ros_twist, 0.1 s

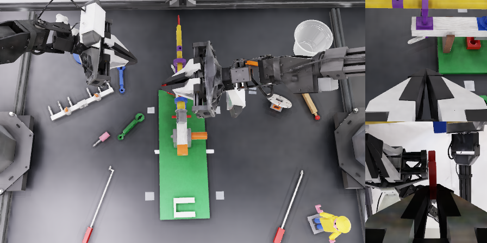R 107 30 182, 1 95 -31, -100 3 4, 5. L 192 118 124, 2 -82 -58, -100 -3 1, 0. Camera -156 -7 800, 29 1 -96, -1 -100 -1

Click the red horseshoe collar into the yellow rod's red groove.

right_twist: {linear: {x: -0.005, y: -0.011, z: -0.027}, angular: {x: 0.03, y: -0.02, z: 0.03}}
right_gripper: {position: 0.000}
left_twist: {linear: {x: 0.000, y: 0.000, z: 0.000}, angular: {x: 0.00, y: 0.00, z: 0.00}}
left_gripper: {position: 0.000}
